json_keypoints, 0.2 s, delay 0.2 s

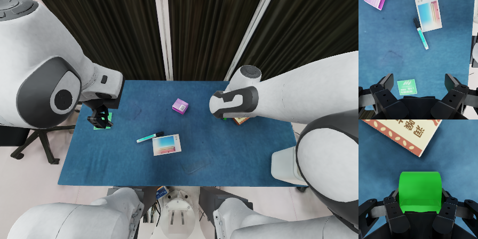R 497 -202 33, 0 0 -100, -94 34 0, 60. L 329 255 304, 0 2 -100, -100 -2 0, 85. Camera 149 10 750, 36 3 -93, 9 -100 0
{"right": {"points": [496.4, -201.4, 152.6, 534.0, -215.3, 32.7, 459.3, -187.9, 32.5]}, "left": {"points": [328.4, 252.3, 423.9, 276.3, 253.9, 303.7, 381.3, 255.6, 304.1]}}

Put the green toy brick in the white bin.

{"right": {"points": [470.7, -221.0, 228.6, 490.9, -225.3, 108.7, 452.2, -217.2, 108.4]}}
